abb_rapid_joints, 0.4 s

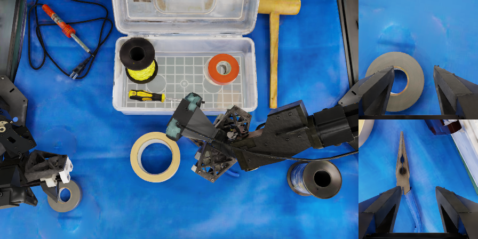R joints 15 17 19 161 -51 -124, -52 -63 47, 22 14 -96, 85 -51 12, 35. L joints -17 -14 68 -72 40 123, -181 292 58, -66 -11 -74, -17 99 1, 35. Camera -140 11 678, 21 0 -98, 1 -100 0
T_ROB_R: MoveAbsJ [14.6,16.7,18.7,161.3,-51.4,-124.4], vmax, fine, tool0;
T_ROB_R: g_MoveTo 34.6;
T_ROB_L: MoveAbsJ [-16.6,-14.2,68.3,-71.8,39.6,122.9], vmax, fine, tool0;
T_ROB_L: g_MoveTo 34.9;

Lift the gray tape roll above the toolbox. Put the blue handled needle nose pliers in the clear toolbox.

T_ROB_R: MoveAbsJ [14.9,18.2,17.0,161.3,-51.5,-124.6], vmax, fine, tool0;
T_ROB_R: g_MoveTo 34.0;
T_ROB_L: MoveAbsJ [-15.9,-11.6,69.2,-75.4,39.1,128.2], vmax, fine, tool0;
T_ROB_L: g_MoveTo 35.7;
